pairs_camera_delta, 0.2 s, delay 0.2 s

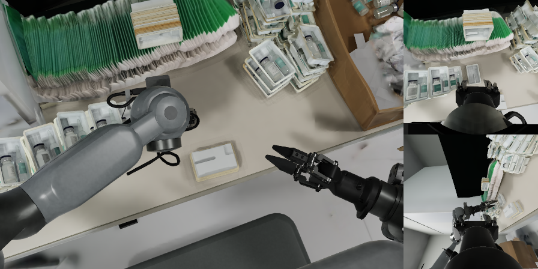R 129 34 1138, -91 -40 5, -6 26 96, 74. L -67 -28 1318, -2 -2 100, 99 -15 1, 68. Camera 1336, 0 -26 -97

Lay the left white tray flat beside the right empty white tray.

R: position x=+0 y=+0 z=+0 rotation rx=+0.1 ry=+0.0 rz=+0.0 grip=+1 | L: position x=+12 y=+15 z=-36 rotation rx=+2.7 ry=+5.8 rz=+16.4 grip=+7
